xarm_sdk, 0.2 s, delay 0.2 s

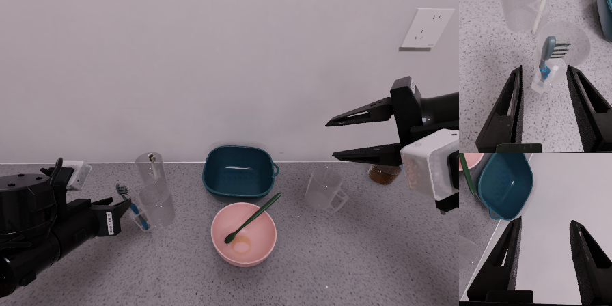R 338 -121 335, 50 67 -55, 38 40 83, 41. L 371 260 154, 85 -15 -50, -11 -99 10, 41. Camera 114 36 495, 77 -1 -64, -1 -100 0
right.set_servo_cartesian([337.5, -120.7, 335.3, 123.5, -2.9, 141.4])
right.set_gripper_position(370)
left.set_servo_cartesian([370.5, 259.5, 154.3, 169.0, -59.1, 2.8])
left.set_gripper_position(369)

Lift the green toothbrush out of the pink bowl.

right.set_servo_cartesian([337.5, -120.6, 335.4, 123.5, -3.0, 141.4])
right.set_gripper_position(376)
left.set_servo_cartesian([353.2, 205.7, 164.6, 172.5, -62.8, -11.2])
left.set_gripper_position(372)
